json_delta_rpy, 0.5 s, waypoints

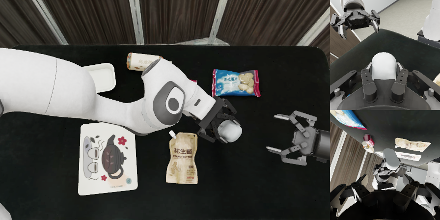R 356 -314 211, 31 91 -28, -93 22 -30, 85. L 371 -205 155, -33 -75 -57, -76 57 -31, 56. Camera 157 -9 857, 37 2 -93, 5 -100 0

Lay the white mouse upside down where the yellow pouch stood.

{"right": {"position": {"x": 26.0, "y": 59.1, "z": -11.6}, "rotation": {"roll": 9.3, "pitch": -3.4, "yaw": -0.2}}, "left": {"position": {"x": 20.1, "y": 24.1, "z": 43.3}, "rotation": {"roll": -19.0, "pitch": 10.3, "yaw": 1.8}, "grip": 0.19}}
